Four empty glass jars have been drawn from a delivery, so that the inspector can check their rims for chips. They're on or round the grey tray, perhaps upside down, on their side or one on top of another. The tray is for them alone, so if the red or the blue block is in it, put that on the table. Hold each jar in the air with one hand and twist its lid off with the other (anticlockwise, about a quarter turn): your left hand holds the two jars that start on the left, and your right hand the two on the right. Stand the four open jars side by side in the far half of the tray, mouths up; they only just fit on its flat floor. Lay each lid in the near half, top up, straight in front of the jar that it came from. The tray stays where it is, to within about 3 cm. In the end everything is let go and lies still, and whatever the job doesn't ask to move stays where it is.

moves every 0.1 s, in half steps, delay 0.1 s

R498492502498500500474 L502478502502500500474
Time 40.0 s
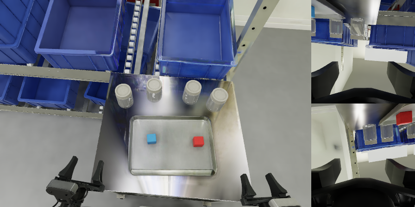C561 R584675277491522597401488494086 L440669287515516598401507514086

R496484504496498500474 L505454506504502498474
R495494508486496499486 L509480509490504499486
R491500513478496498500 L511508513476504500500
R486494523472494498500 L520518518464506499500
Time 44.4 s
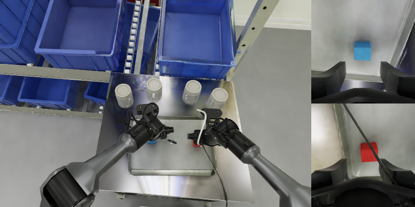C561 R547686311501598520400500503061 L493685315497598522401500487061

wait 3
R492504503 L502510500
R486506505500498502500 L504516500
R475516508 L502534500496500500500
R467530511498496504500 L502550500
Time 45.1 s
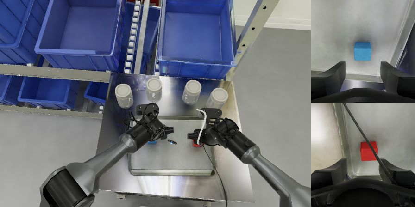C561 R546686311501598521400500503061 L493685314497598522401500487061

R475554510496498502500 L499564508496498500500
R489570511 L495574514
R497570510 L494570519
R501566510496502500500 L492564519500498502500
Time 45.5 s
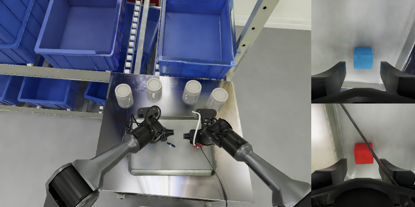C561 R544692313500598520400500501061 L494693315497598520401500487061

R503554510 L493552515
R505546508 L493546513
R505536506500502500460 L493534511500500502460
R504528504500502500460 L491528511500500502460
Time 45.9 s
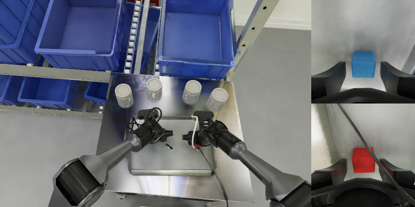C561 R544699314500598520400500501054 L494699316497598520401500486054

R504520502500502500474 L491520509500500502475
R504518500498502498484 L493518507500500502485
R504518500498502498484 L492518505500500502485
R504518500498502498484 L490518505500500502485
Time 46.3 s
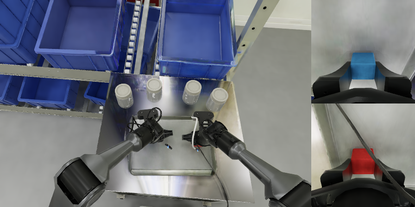C561 R544700315500598521400500502038 L494700317497598520401500486036

R502506498 L492506505
R500494498498500500490 L492494505
R500474498 L494476505500502502490
R500458498498498500490 L496458504
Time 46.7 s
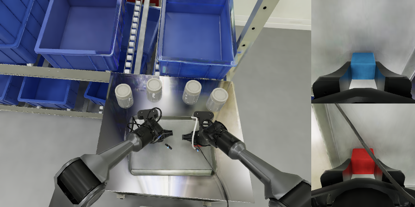C561 R544699315501598520400500502038 L494700317497598521401500486036

R500454498 L496452502
R498454498 L498452502
R498464498 L498468502
R498476496 L500480502
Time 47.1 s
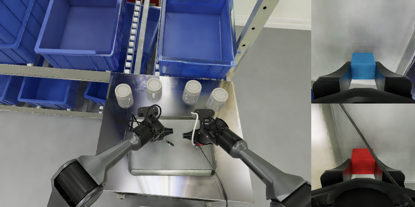C561 R544695315502598519400501502038 L493695317496598521401499487036

R496482496 L500486502
R496484498 L500488502
R496484498 L500488502
R496484498 L500490502
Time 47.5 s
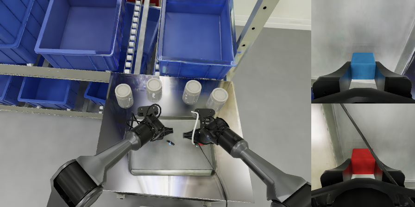C561 R544694315501598519400501502038 L493694317496598521401499487036

R498486498 L500490500
R498492498 L500494500
hold
hold
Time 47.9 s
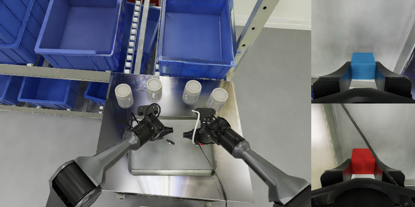C561 R544693314500598519400500502038 L493693317497598521401499487036

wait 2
R512500499 L490500505
R522498496 L483500510
R543498490498502500490 L463500517498496500490
R559502483498504500490 L450502523498492498490
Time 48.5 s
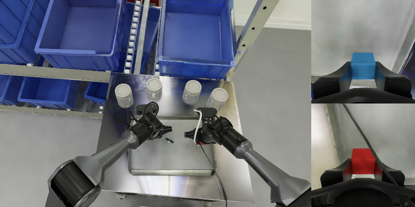C561 R545692314500598520400500501038 L492692319497598521401500486036

R572506480500506502490 L432502528496490498490
R581508481503506506490 L422502531496492498490
R571508484505506506490 L430502526498494498490
R565514486502504504490 L432504528498496498490
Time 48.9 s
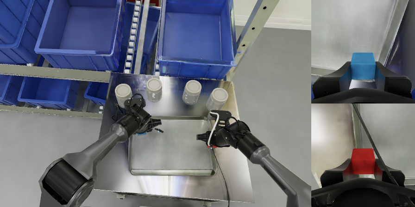C561 R559691310499598520400498506038 L479691325496598519402500480036

R559520487500504500490 L428506530500494498490
R557524487500506498490 L431506534
R557530485498506496490 L429512538502496498490
R555532485498506496490 L429518540502494500490
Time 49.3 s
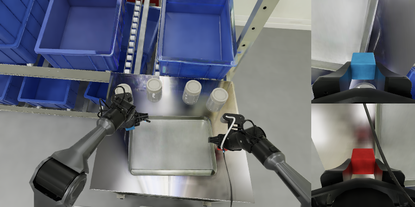C561 R568692308499598520400498508038 L469691329496598518403500478036

R547532488498504496490 L441520537
R533544491496502496490 L441524537502494500490
R523558492495500494490 L435526540502494500490
R514550495496498496490 L457520534504494500490
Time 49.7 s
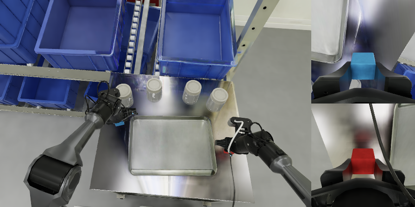C561 R575696306501598520401499511038 L455692335495598519404500474036

R510550497 L458522530504494500490
R506550497496502498490 L456526530504494500490
R504546498 L464542521502496502490
R504542496 L473556512
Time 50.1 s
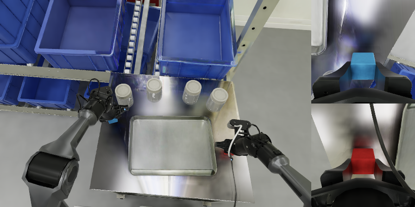C561 R575701306502598520401500511038 L448695339494598520405500469036

R504534496496502498523 L488558505
R504532496494502499523 L496556502
R504532496494500499517 L496542502500498502490
R504526496 L498534502
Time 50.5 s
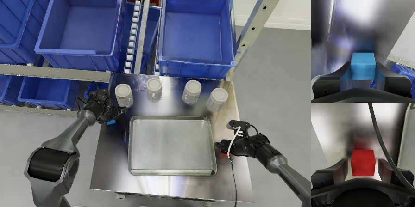C561 R576702306502598520401500511059 L446701339494598520405500469036

R502508498 L498526502500498500525
R502492500 L498524500498500500525
R503474506502498498500 L498524498498500502518
R503458512506496497500 L500520498
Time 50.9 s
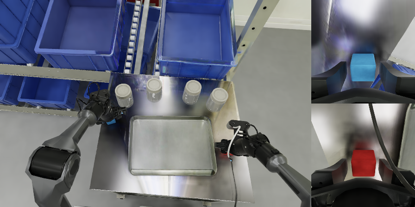C561 R576701306502598519401500511060 L446702339493598520405500468059

R505464536520496496526 L500500500
R505476556530494497526 L500482502500500500500
R504488572538492497514 L508460499500506500500
R503492580544490498500 L516438499502512500500
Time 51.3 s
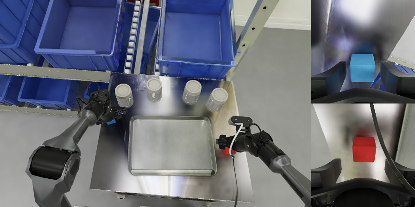C561 R576696313503595532400500508085 L446701339493598519405499468060

R501496576544488500500 L532430493504528500526
R499498574542486502500 L547434486504540502526
R492498573543484504500 L556444479504548502514
R490494569543482504500 L560452477504550502500
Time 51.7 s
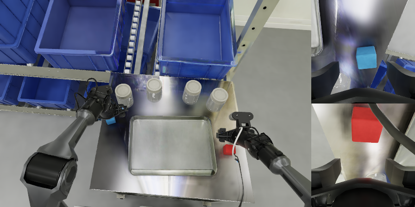C561 R577695324500585552400500501085 L450691338495598522401498486085

R486492566543478506500 L560456477504552500500
R483490562543478508500 L562462474502552500500
R481490556541476510500 L564466472502552500500
R479488554541474510500 L566468470504552500500
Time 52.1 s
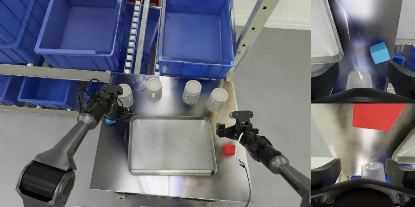C561 R577696333492574567400498490085 L459684334500597523401497515085

R478486550539472513500 L570470472506552497500
R478486548537470515500 L570472472506552495500
R478480550540470517500 L572476470504550496500
R478474552540468517500 L575478467504550496500
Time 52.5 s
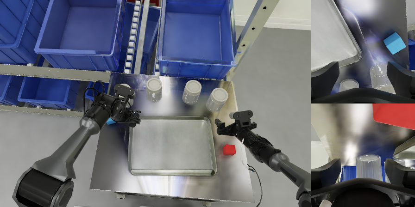C561 R576697340479561576403498475085 L468679330508596525409496542085

R480472548539468515500 L577478467504550496500
R482468548539468515500 L577478467505552493500
R484466544539468515500 L578478469505552493500
R483466540537470515500 L576478469505550493500
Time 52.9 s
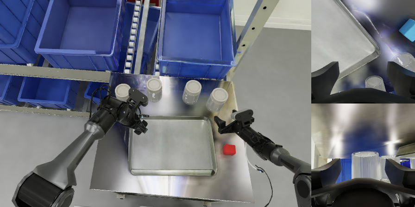C561 R575698346464549579408498460085 L478677325515596523425496566085

R484464527529480513500 L556482479503534494500
R486464521527484514500 L553482481505530493500
R490464519525486514500 L551484481505528493500
R492464519525486514500 L552484479505530493500
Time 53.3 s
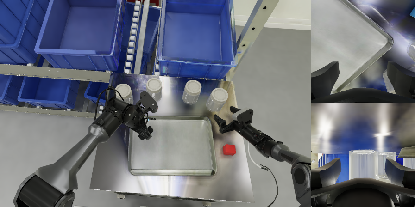C561 R574698348456542579413499451085 L484676322519596522437495578085

R491462517521488512500 L543486486503520494500
R491462513519490512500 L539486487503518494500
R491462513519492512500 L535486489503516494500
R491462511517492513500 L535488487503516494500
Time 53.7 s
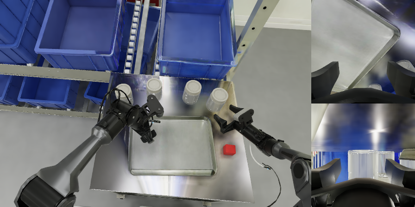C561 R574699349450537578416500446085 L489674319522595521448493585085

R493462511517494513500 L535488487501514492500
R493462511517494513500 L535488489501514492500
R493464511517494513500 L533488489501514494500
R495466512517494513500 L533488487501514494500
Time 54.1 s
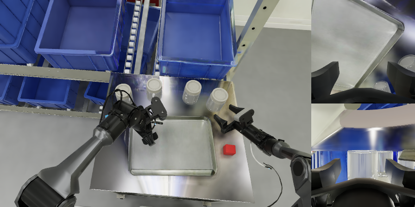C561 R574699350448535578417500444085 L491674318523595520455492589085

R495470508515496511500 L527490490501508494500
R497474506511496509500 L524492494501504494500
R494474505509498509500 L520492496499502492500
R495472507509498509500 L518492498499500492500
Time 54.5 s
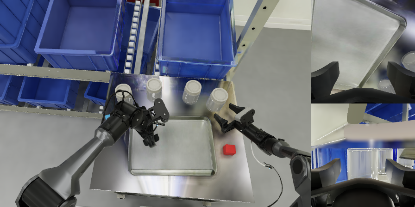C561 R574698350446532577418501442085 L492673317524595519459492591085

R495472507509498509500 L518492498499500492500
R494474505509500509500 L518492498499500492500
R496478504507500507500 L514494499499500494500
R498486502505500506500 L510496499
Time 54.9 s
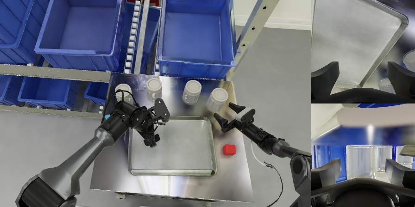C561 R573696351444529578419501441085 L494673317526595519459493591085

R500492502 L508498499
R502494502 L506500501
R504498502
hold
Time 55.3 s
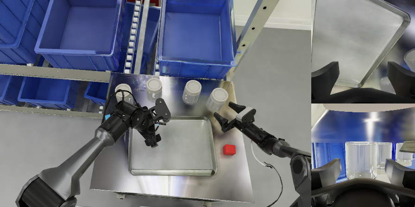C561 R573695351443527578419500441085 L494672317527595519459494591085

hold
hold
hold
R495502508 L504500500502504500500
R491504515 L510496495502508500500
